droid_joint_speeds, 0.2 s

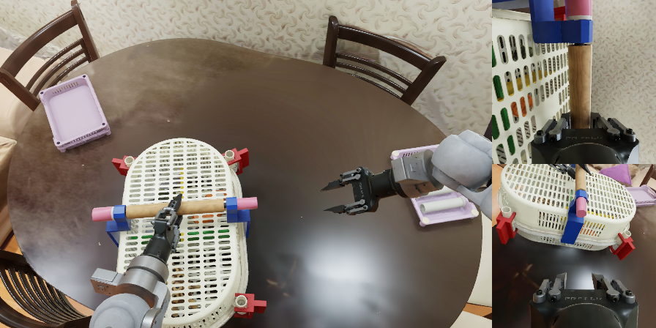R joints 5 -8 -55 113 36 -2 -51, 376 -310 260, 33 58 -74, 94 -21 26, 42. L joints 75 -69 -4 -128 -106 -12 -41, 472 0 254, 82 -44 -36, 35 -10 93, 30. Camera 66 -25 1026, 50 -16 -85, -30 -95 0

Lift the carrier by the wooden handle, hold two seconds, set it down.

[0.00, 0.00, 0.00, 0.00, 0.00, 0.00, 0.00, 0.58, 0.01, 0.01, -0.01, 0.01, -0.03, 0.03, 0.05, 1.00]
